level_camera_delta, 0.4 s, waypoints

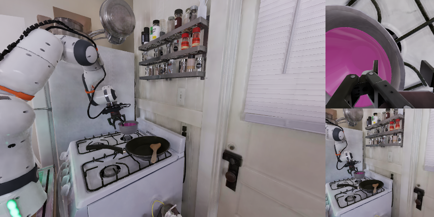R -351 343 966, 27 96 -3, -96 26 -8, 66. Camera 442, 0 18 98, 100 -3 0

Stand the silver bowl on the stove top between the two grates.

R500482499500500500442
